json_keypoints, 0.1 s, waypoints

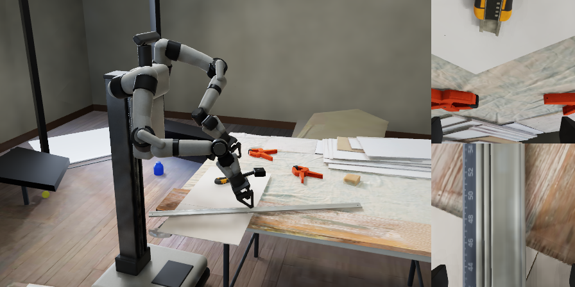R 533 -218 60, 41 21 -89, 45 -89 0, 69. L 387 44 142, 34 48 -81, -81 58 0, 67. Camera 925 -1648 836, -33 88 -34, 94 35 0
{"right": {"points": [483.8, -242.9, 166.2, 513.3, -178.2, 59.8, 553.6, -257.5, 59.9]}, "left": {"points": [346.4, -13.4, 238.5, 352.3, 69.6, 141.8, 422.7, 19.1, 141.6]}}

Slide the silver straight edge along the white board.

{"right": {"points": [483.8, -239.3, 161.1, 512.9, -174.2, 54.8, 553.1, -253.3, 54.5]}, "left": {"points": [346.0, -12.3, 239.0, 351.7, 70.2, 141.6, 423.0, 19.0, 142.0]}}
